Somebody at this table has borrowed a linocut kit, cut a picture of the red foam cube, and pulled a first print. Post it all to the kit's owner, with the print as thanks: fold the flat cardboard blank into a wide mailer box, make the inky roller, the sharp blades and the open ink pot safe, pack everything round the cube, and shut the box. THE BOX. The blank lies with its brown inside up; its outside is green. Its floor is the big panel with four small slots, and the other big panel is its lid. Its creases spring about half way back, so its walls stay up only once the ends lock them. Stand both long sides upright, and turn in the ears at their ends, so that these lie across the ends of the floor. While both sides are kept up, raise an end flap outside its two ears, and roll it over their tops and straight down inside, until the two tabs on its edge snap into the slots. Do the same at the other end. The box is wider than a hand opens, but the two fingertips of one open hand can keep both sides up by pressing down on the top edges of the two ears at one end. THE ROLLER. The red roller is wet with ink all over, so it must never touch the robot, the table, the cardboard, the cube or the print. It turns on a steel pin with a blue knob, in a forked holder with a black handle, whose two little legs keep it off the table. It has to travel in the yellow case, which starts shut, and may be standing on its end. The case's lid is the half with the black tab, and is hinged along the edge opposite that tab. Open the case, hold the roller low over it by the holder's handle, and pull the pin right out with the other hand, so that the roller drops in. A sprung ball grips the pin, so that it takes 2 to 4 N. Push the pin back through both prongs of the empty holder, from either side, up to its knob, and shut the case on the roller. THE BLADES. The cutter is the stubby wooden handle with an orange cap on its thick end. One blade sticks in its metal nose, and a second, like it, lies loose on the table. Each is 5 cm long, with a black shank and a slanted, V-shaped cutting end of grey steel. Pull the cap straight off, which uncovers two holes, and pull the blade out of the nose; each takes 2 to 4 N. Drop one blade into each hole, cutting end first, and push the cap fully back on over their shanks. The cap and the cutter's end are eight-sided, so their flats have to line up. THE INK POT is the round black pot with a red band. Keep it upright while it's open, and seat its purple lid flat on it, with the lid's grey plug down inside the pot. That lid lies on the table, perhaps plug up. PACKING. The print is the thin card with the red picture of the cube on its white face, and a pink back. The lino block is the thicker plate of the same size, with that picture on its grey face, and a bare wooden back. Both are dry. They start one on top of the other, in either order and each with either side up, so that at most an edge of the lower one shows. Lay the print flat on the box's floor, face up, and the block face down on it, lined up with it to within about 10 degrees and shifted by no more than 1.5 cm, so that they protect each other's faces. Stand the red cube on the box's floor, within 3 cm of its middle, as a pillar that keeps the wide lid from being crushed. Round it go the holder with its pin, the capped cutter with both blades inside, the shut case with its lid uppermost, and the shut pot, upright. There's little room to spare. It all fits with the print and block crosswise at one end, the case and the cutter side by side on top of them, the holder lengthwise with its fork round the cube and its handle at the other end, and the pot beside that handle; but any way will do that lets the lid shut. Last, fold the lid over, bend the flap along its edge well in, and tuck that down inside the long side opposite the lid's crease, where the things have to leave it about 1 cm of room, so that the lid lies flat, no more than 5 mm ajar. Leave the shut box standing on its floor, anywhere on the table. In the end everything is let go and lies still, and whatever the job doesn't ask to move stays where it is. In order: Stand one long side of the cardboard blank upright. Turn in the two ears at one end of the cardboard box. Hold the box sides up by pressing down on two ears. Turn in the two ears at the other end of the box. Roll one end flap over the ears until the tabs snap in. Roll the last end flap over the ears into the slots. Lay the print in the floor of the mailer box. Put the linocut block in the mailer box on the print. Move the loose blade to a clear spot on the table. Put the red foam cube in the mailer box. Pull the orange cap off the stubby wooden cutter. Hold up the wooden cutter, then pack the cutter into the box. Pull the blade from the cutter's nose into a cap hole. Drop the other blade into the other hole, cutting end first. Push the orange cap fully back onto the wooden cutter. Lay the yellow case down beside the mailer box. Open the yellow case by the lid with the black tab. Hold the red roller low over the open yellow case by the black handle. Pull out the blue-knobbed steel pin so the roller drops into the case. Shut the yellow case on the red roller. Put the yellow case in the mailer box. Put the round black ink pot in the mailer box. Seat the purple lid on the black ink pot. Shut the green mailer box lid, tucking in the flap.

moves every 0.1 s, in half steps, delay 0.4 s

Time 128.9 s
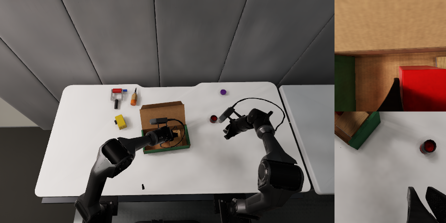C561 R573721349476594523569500573020 L496751349493594534599502514053

L510364510522514476500
L517352517524516474500
L524354522527516474500
L526358527527516474500
L505368545527508476500
L485374565529502478500
L449398585526492483500
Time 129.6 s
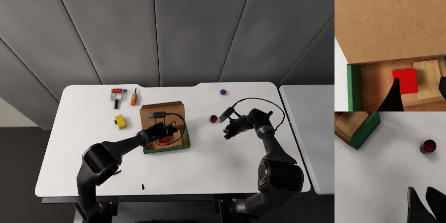C561 R573721349476594523569500573020 L498728352509588546599487505053

L422422598521486490500
L406440602520484495500
L404446602520484498500
L404444602520484498500
L404444602521484499500
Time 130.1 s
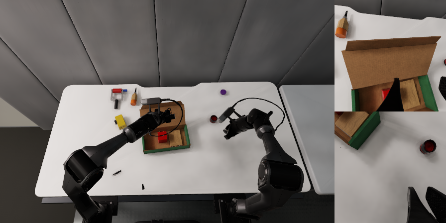C561 R573721349476594523569500573020 L493707365519578560597476501053

L404450602521484502500
L404456602521486502500
L402454603523486503500
L402452603524488505500
L401454602524488505500
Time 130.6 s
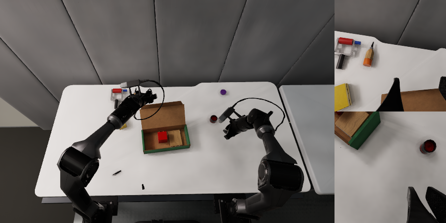C561 R573721349476594523569500573020 L472699385510570571596475511053

L401458602523488506500
L427512574510496510500
L451564544496502513500
L487608510483510514500
L512626486477516514500
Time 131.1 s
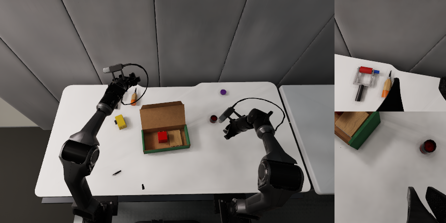C561 R573721349476594523569500573020 L449692408498559581596478518053

L523634472474518514500
L530636468473520512500
L535634467473522512500
L536634465474522511500
L533620471479520510500
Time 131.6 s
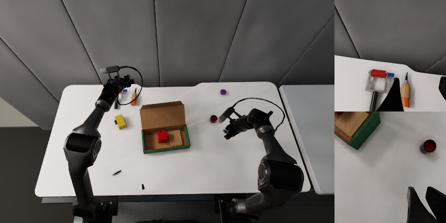C561 R573721349476594523569500573020 L445712408497568573598489514053

L530610474482518507500
L524578482486514505500
L520556486491512503500
L514528495496506501500
L510510499
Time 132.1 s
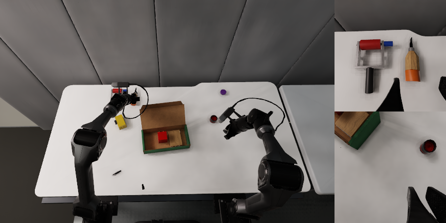C561 R573721349476594523569500573020 L450739399500580559600499501053

L507502502
L506500503
L506500503
L506500503
L506498503
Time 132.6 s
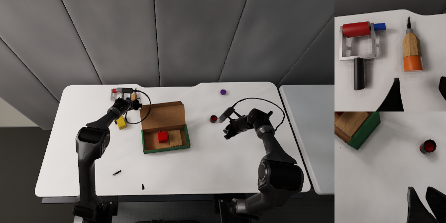C561 R573721349476594523569500573020 L452746397500583556600501497053

L506498503
L503496503
L503496503
L501496504
L500496503
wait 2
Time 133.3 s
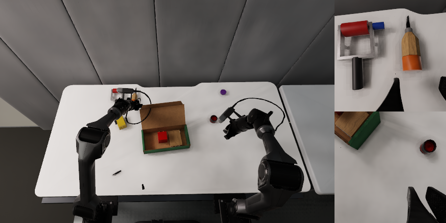C561 R573721349476594523569500573020 L452746397501583555600501497053

hold
L501516513
L501528524
L501536527
L500534523500502500500
L497526520
L494516514
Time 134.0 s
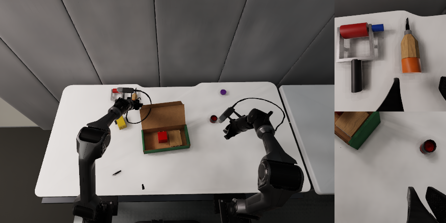C561 R573721349476594523569500573020 L453748399501583556600501497053

L493512513
L490512513
L491514514
L491514511
L490512510
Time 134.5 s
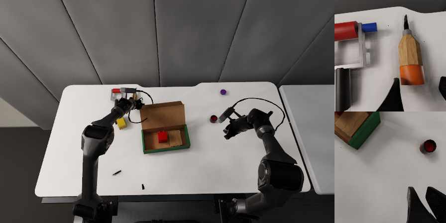C561 R573721349476594523569500573020 L454753402502583556600501495053

L490510510
L490508507
L490504504
L487502501
L487502501
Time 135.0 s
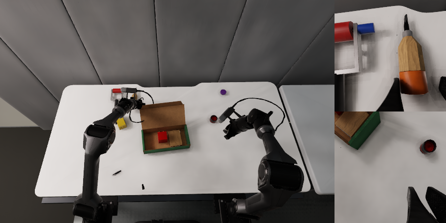C561 R573721349476594523569500573020 L455756404503583556600500494053

L487502501
L490502501
L492502500
L494502500
hold
hold
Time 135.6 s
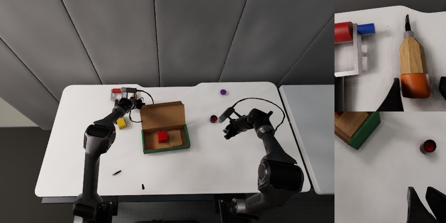C561 R573721349476594523569500573020 L454756405503583556600500495053

hold
L499500499500500500466
L500500500500500500466
L500500500500500500480
L500500500500500500488
L500500500500500500488
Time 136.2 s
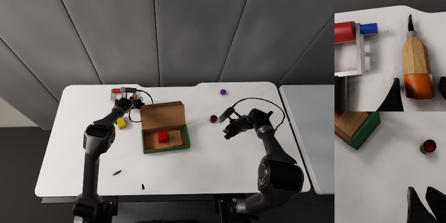C561 R573721349476594523569500573020 L454756405502583556600500495040

L500500500500500500488
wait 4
R481484480521504488535 L503454494500482483490
R461466460543508475535 L506408489502464465490
R444450448561508477521 L520374472499454450490
R443440450572506486500 L533362460498452443490
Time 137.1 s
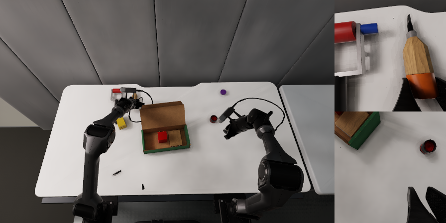C561 R573721349476594523569500573020 L454756405502583556600500495033

R444438454578500503500 L542368446494456442490
R443436455578496514500 L552378436491458442490
R440434455575490525500 L559382432490462440490
R437432455573488535500 L562382432491464439490
R431432455564482544500 L561380430490466438490
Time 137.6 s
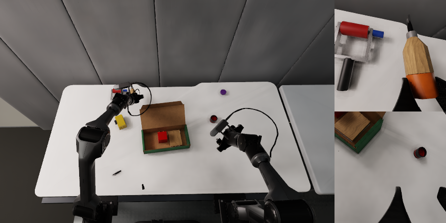C561 R564714337488582556570467563055 L457734401510581558593472523033

R426430458559478552500 L561380430488468436490
R414428466543472562500 L561380430487472438490
R401426470531464567500 L561380430486474436490
R390428476516456568500 L561380430486476436490
R391438480500454566500 L559382429483478436490
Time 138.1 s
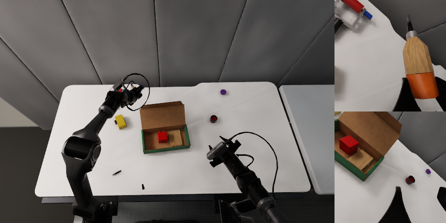C561 R552704327468544584575457551055 L469709389527577558565441548033

R408452486491456559500 L559382429481484435490
R422456489486460552500 L559384426480486436490
R442460492489468538500 L571404415473494437490
R456466495494476528500 L581422402466498439490
R476478498498486516500 L590468391450504445490
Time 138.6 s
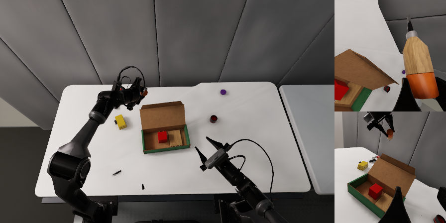C561 R531693323433513573572488568055 L481680377550564558521426564032

R486482500500494508500 L594506384439506451490
R493488501 L592532383431508458490
R494488500 L592540383427510462490
R496488501 L591538384424510465490
R496488501 L590536386423510469490
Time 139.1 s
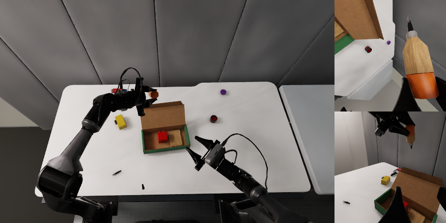C561 R525691322424507565565503576055 L497670359571556543493446584032

R497490503 L582538395427510476490
R499494501 L572538405431508480490
L554528426448508486490
L541520444461506491490
L523512464476504495490
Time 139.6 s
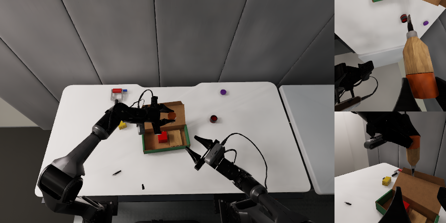C561 R524690322424506564564503576055 L514677338584552512490493599032

L513508476486504497490
L507504482492504497490
L506504483493504498490
L505506485494504500490
L505506485494504500490
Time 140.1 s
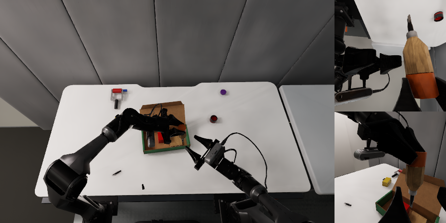C561 R524689322424506564564503576055 L519680332587550502491512599032

L504504487
L503502492
L501500496
hold
hold
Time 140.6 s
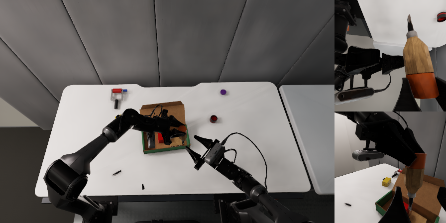C561 R524689322424506564564503576055 L520680330587549500492514599032

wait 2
R487500513
R476500521
R471500528
R476504526497500497500
R481506521
R484508515
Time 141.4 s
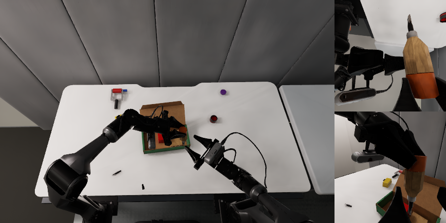C561 R522688323423505564564503577055 L520680330587549499492515599032

R486510514
R486508514497500497500
R486506514
R488508511
R490508510
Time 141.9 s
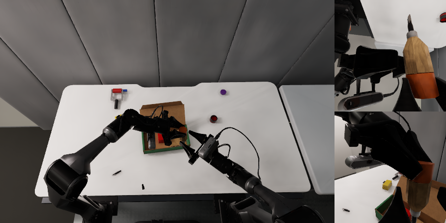C561 R518688328423506564564504577055 L520680330587549499492515599032

R493508507
R496508504
R499508501
R499508501
R499506501499500499463
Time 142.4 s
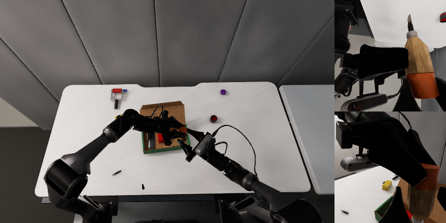C561 R516688330423507564564505577055 L520680330587549499492515599032

R499506501499500499463
R499506501499500499477
R500504500499500499488
R500504500499500499488
R500504500499500499488
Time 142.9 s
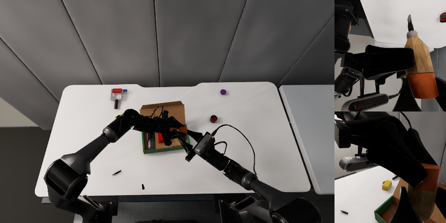C561 R516689330423507564564505577032 L520680330587549499492515599032

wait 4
R501512499497500497490 L501492501501500499490
R503522497494500494490 L503482503503498497490
R503526494492500494490 L501474504503498494490
R503532494492500494490 L503464506504498493490
R503530494492502494490 L501458507504498493490
R504528496493502493490 L501452507504498493490
R503522494494500494490 L501450504506500494490
R501502496 L497460503
R499484496506498506490 L493458504501500501490
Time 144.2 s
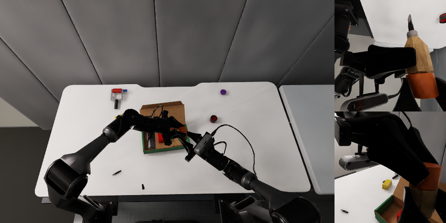C561 R516691330424510564565505576032 L520679331587549500491515598032

R497474497507498507490 L490452507
R496470499508498509490 L490462507501500504490
R494466497510498510490 L490478507
R494468497510498510490 L490490510
R497470497508498509490 L491494511
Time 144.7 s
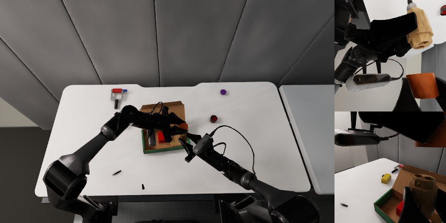C561 R516694330425514564565505576032 L520670331588547499493516598032

R497470497508498509490 L493494513
R497472497508498509490 L493494513
R496472496508498509490 L496496510
R496472496508498509490 L497496506
R497478497507498507490 L499496504
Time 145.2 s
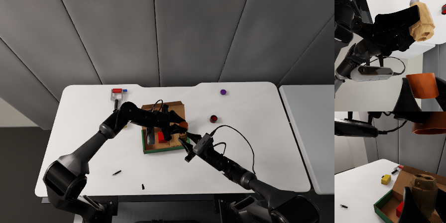C561 R516693330425513564565505575032 L520669330588548498493517598032

R499486499504498504490
R500492500
hold
hold
hold
